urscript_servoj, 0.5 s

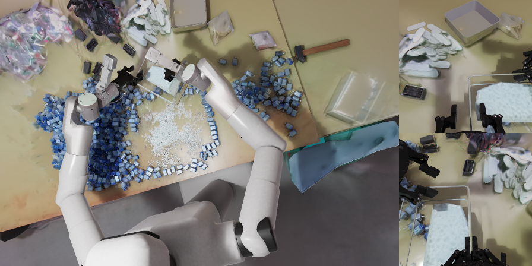R joints 46 21 -43 -72 29 48 22, 607 -52 119, 52 53 -67, 70 -71 -1, 2. L joints -60 30 59 -67 -46 44 -21, 633 72 142, 52 -52 -67, -71 -70 -1, 37. Camera 221 -302 1116, 10 19 -98, -28 -94 -21
servoj([0.8057, 0.3706, -0.7514, -1.2631, 0.5109, 0.8301, 0.3879]) # right
rq_move(246) # right
servoj([-1.0556, 0.5163, 1.0227, -1.1777, -0.8051, 0.7682, -0.3696]) # left
rq_move(122) # left

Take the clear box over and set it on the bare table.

rq_move(255) # right
servoj([-1.0503, 0.4804, 1.0408, -1.1194, -0.7905, 0.7300, -0.3791]) # left
rq_move(124) # left
